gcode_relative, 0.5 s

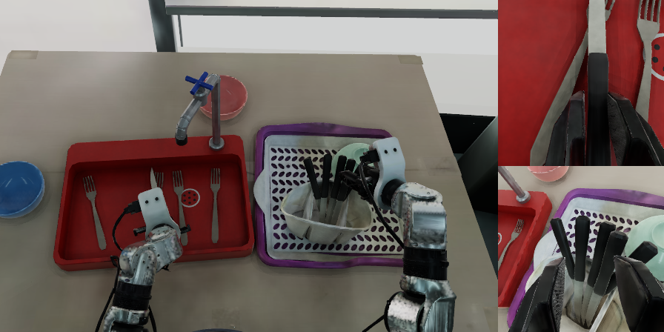R 420 -243 199, 71 39 -59, 34 -92 -19, 37. L 404 131 29, 65 15 -74, 32 -94 8, 16. Camera 12 2 885, 52 -6 -85, -3 -100 6

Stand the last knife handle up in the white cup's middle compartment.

T1 G91 G1 X-33.6 Y28.0 Z7.3 A-10.5 B-14.8 C10.0 S37.6
T2 G91 G1 X-4.8 Y-6.9 Z37.2 A-18.7 B-4.5 C-3.0 S0.0
